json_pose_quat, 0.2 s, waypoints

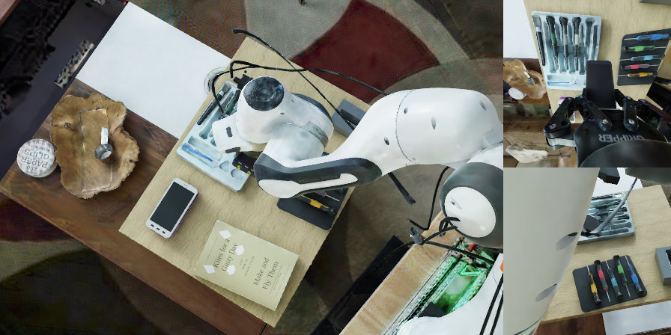R 551 -54 358, -2 10 -100, -98 -20 0, 67. Camera 331 192 1643, 16 -17 -97, -74 -68 0
{"arm": {"position": [0.551, -0.054, 0.358], "rotation": [0.031, -0.773, 0.632, 0.038], "gripper": 0.067}}

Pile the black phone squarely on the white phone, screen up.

{"arm": {"position": [0.551, -0.032, 0.356], "rotation": [-0.019, -0.768, 0.639, -0.022], "gripper": 0.027}}
